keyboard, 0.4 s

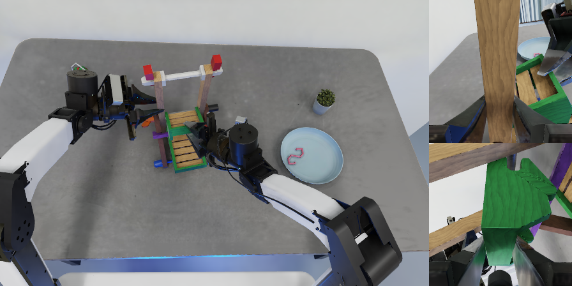R -15 666 402, -74 28 61, 8 94 -33, 24. L -96 638 449, 93 25 28, 24 19 -95, 24. Camera 842, 7 88 48, 100 -8 0

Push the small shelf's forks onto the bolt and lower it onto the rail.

R> a1 f1 w3 x24 L> x24
